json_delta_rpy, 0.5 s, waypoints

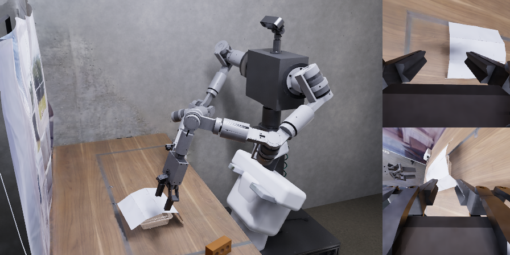R 578 151 138, 52 68 -51, 7 -63 -77, 35. L 697 460 156, 31 -12 -94, 12 -98 16, 74. Camera 1020 1681 923, -32 -88 -34, -94 34 0

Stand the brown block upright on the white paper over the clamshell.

{"right": {"position": {"x": -51.5, "y": -111.7, "z": 11.4}, "rotation": {"roll": -0.6, "pitch": 0.2, "yaw": -0.5}, "grip": 0.48}, "left": {"position": {"x": -82.6, "y": 101.1, "z": -18.7}, "rotation": {"roll": 2.9, "pitch": 14.2, "yaw": 7.2}, "grip": 1.00}}
